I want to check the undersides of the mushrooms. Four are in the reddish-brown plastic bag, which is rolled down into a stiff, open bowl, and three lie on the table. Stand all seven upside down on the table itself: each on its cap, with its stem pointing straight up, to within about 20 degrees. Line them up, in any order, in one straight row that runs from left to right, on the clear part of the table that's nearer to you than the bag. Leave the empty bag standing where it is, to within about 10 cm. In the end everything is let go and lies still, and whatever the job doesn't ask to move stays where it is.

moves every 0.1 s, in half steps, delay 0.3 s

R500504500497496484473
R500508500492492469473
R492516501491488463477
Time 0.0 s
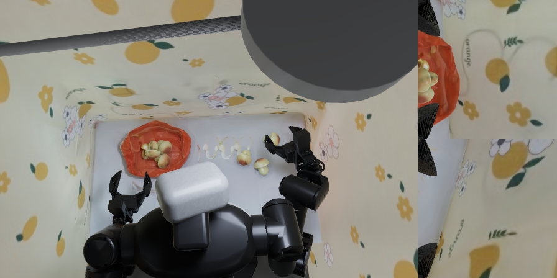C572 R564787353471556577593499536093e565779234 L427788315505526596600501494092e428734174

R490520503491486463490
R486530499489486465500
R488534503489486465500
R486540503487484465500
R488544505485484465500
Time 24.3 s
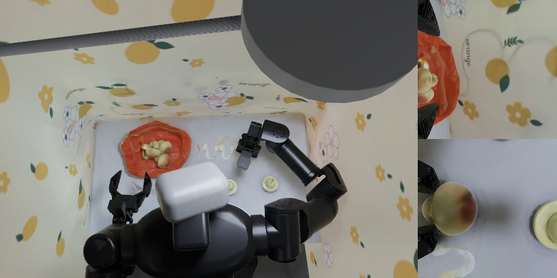C572 R540840341499600496406500535041e594759284 L427788315505526596600501494092e428734174

hold
hold
hold
hold
R498498500514500495490
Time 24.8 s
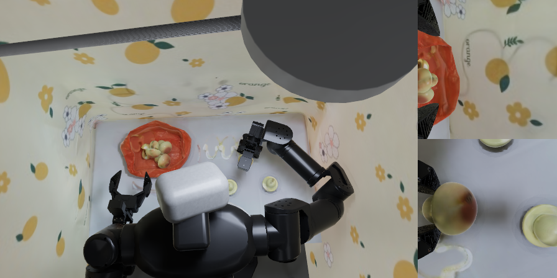C572 R540834339499600496406500535041e598756282 L427788315505526596600501494092e428734174

R498496500529500490490
R491496487533500488490
R487496485533500488490
R482498479531498488490
R482500475531498488490
R482504475531498488490
R482508475529500490490
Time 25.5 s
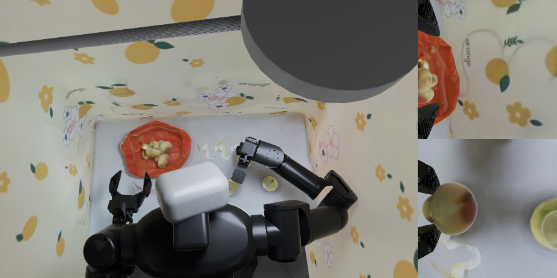C572 R540833340509597524407500536041e601757274 L427788315505526596600501494092e428734174

R486508477516500495490
R489510481514498495490
R492508493521500492490
R489514483519500491490
R495516486517500493490
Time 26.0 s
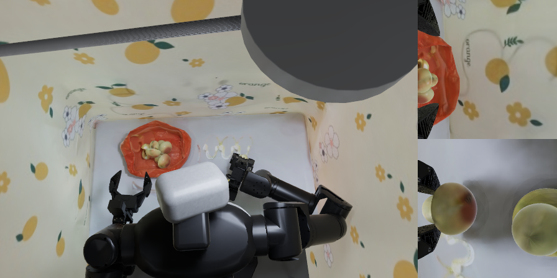C572 R537833337518586548407499536041e599762264 L427788315505526596600501494092e428734174

R497518490515500493490
R499516492515500493490
R499512492508500497524
R501510492500500498524
R500504498500500500519
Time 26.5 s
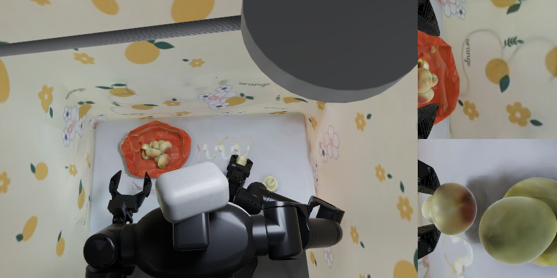C572 R535834336523574563407499536041e596766259 L427788315505526596600501494092e428734174

R500502500500500500508
hold
hold
hold
hold
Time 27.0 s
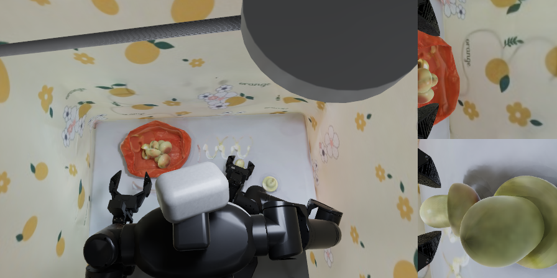C572 R535835335523573564407499536063e595767257 L427788315505526596600501494092e428734174

hold
R498478496
R499454492
R494440494
R496438496
R494450494494498504500
R493462491486496505500
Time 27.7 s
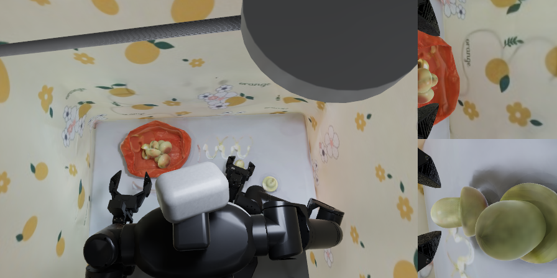C572 R535830333524573564407500536063e596766258 L427788315505526596600501494092e428734174

R491476487481496507500e508492507
R489490483483496507500e506496500
R490498479485496507500
R495498488492496503500
R496496496494498504500
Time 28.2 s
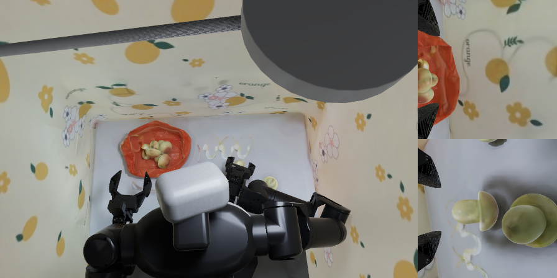C572 R533822329520581555406501533063e599763260 L427788315505526596600501494092e428734174

R495500492490498503500
R496500494492498503500
R496500496494498504500
R496498498496498502500
R496500500490496503500
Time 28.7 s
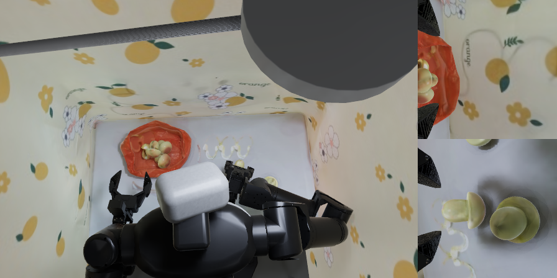C572 R531823325515587546405500531063e600762261 L427788315505526596600501494092e428734174

R496506498483494507500
R502502506490498505500
R504498506
R502498504
hold
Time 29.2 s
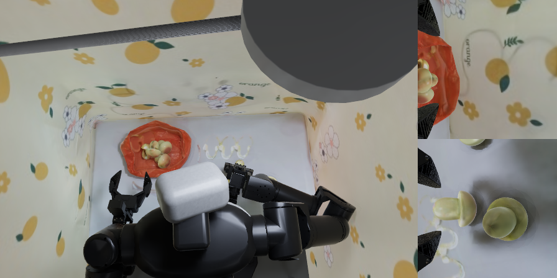C572 R530824323510592537404500527063e601760263 L427788315505526596600501494092e428734174

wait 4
R501520510
R505542518
R507550519500500498494
R505550514500500498494
R501534508500500500463
